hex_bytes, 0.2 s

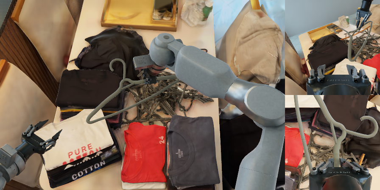R 10 990 574, -21 96 18, -23 -23 95, 18. L -316 912 344, 37 51 78, 84 18 -52, 61. Camera 1227, 0 89 46, 100 0 0

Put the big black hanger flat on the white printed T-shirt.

ACD7AE7907BB81D7BCFFF88F81D8A97647A489077F
